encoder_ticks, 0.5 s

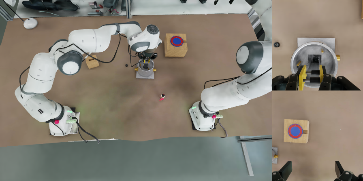R joints -1 -5 -3 -92 0 89 -5, 529 -558 509, 5 -1 -100, 3 -100 2, 87. L joints -44 46 -27 -73 25 114 -70, 371 -123 161, 7 1 -100, -6 -100 -1, 40. Camera -260 -12 1160, 36 -2 -93, -4 -100 1
2038,1988,2014,1000,2051,3062,1996,87,1543,2574,1741,1217,2337,3348,1249,40

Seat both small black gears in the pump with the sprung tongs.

2038,1988,2014,1000,2051,3062,1996,87,1536,2550,1726,1322,2317,3223,1298,40
